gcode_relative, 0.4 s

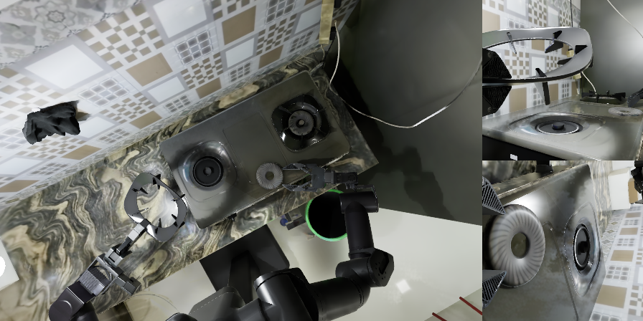R 228 -448 178, 49 77 -41, 85 -53 0, 61. L 339 89 293, 36 -93 -6, -2 5 -100, 7. Camera 290 -283 1146, 9 -5 -100, -50 -87 -1

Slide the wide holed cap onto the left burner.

T1 G91 G1 X23.8 Y32.4 Z0.5 A-0.1 B-0.1 C-0.1 S60.5
T2 G91 G1 X0.0 Y0.0 Z0.0 A0.0 B0.0 C0.0 S0.0
